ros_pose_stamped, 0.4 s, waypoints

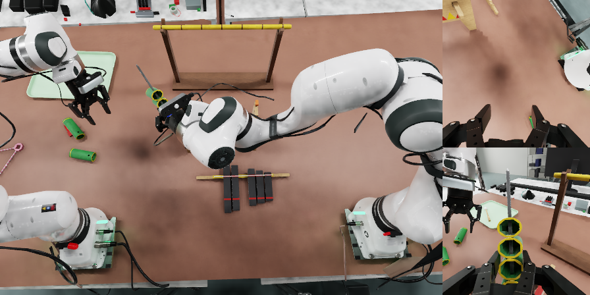R 352 201 267, 70 51 -50, 58 -81 -2, 39. L 371 459 183, -49 -20 -85, -78 54 32, 67. Camera -90 16 1039, 36 1 -93, -3 -100 -2
right_pose: {position: {x: 0.3520, y: 0.2010, z: 0.2666}, orientation: {x: -0.825, y: -0.261, z: -0.474, w: 0.161}}
right_gripper: {position: 0.0393}
left_pose: {position: {x: 0.3707, y: 0.4591, z: 0.1833}, orientation: {x: 0.479, y: -0.834, z: -0.038, w: 0.270}}
left_gripper: {position: 0.0672}

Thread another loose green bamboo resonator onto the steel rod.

right_pose: {position: {x: 0.3520, y: 0.2011, z: 0.2666}, orientation: {x: -0.826, y: -0.261, z: -0.473, w: 0.162}}
right_gripper: {position: 0.0000}
left_pose: {position: {x: 0.3288, y: 0.5530, z: 0.1212}, orientation: {x: 0.579, y: -0.780, z: -0.123, w: 0.204}}
left_gripper: {position: 0.0666}
